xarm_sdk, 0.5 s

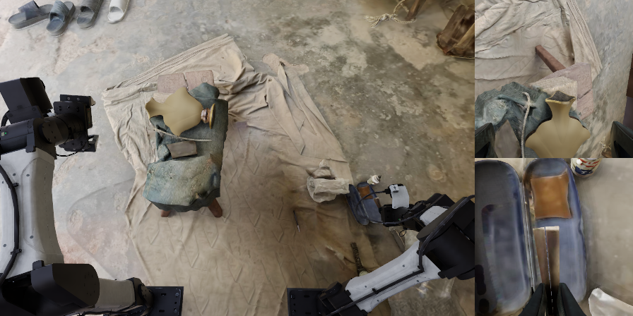R 289 -516 80, 42 9 -90, 12 -99 -4, 10. L 416 360 456, 65 1 -76, 76 -6 65, 82. Camera 56 -10 1031, 41 1 -91, 1 -100 0
right.set_servo_cartesian([289.4, -515.6, 80.3, -177.3, -25.2, 5.7])
right.set_gripper_position(89)
left.set_servo_cartesian([416.3, 359.7, 456.0, 139.3, -2.6, 88.0])
left.set_gripper_position(707)

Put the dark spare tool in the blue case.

right.set_servo_cartesian([303.7, -519.0, 75.3, -179.3, -29.1, 10.8])
right.set_gripper_position(0)
left.set_servo_cartesian([416.4, 359.8, 456.2, 139.2, -2.7, 88.0])
left.set_gripper_position(711)
